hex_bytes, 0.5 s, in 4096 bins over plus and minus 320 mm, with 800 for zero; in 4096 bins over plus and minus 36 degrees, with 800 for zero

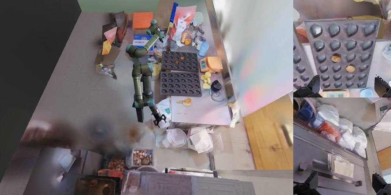R 180 1535 445, 46 64 -61, 80 0 59, 88. L 238 1416 1668, 50 86 -6, 14 0 99, 88. Camera 1828, 0 89 46, 100 0 0

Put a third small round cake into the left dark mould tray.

7E84507F7AA47FFA3A000800800800800800800013
